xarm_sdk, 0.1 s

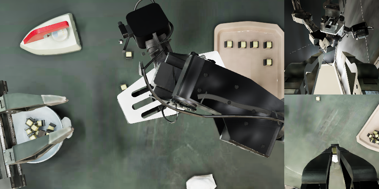R 190 -34 230, 2 7 -100, 41 -91 -5, 12. L 154 109 341, 22 -92 32, 97 20 -9, 42. Camera 145 7 861, 7 0 -100, -1 -100 0
right.set_servo_cartesian([189.7, -34.0, 229.9, -177.0, -2.7, 23.9])
right.set_gripper_position(166)
left.set_servo_cartesian([154.3, 109.4, 341.1, -15.5, 70.7, -92.8])
left.set_gripper_position(587)

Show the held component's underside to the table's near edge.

right.set_servo_cartesian([204.6, -49.7, 264.8, -179.8, -0.6, 13.7])
right.set_gripper_position(0)
left.set_servo_cartesian([161.5, 67.9, 292.1, -39.8, 65.8, -115.5])
left.set_gripper_position(589)
